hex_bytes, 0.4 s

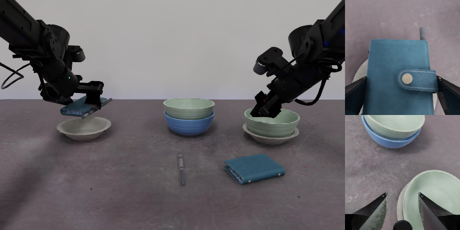R 201 254 804, -44 67 59, 62 -25 75, 37. L -223 267 882, 27 73 63, 93 -4 -36, 78. Camera 353, 0 32 95, 100 0 0

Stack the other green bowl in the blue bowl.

7FB8038077F88048029177FD8178027F88047FF3F9
